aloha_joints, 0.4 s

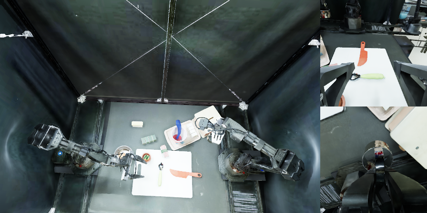R joints -39 -28 33 0 84 -19, 132 -304 201, 0 -1 -100, 95 -31 1, 8. L joints -13 -19 61 -10 -26 2, -71 93 180, -17 -94 -29, -98 14 12, 64. Camera -189 37 1257, 42 -2 -91, 3 -100 3
[-0.223, -0.334, 1.069, -0.172, -0.462, 0.027, 1.00, -0.678, -0.487, 0.570, -0.003, 1.471, -0.331, 0.13]

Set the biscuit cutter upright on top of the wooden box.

[-0.223, -0.334, 1.069, -0.172, -0.462, 0.027, 1.00, -1.041, -0.220, 0.267, 0.010, 1.505, -0.573, 0.00]
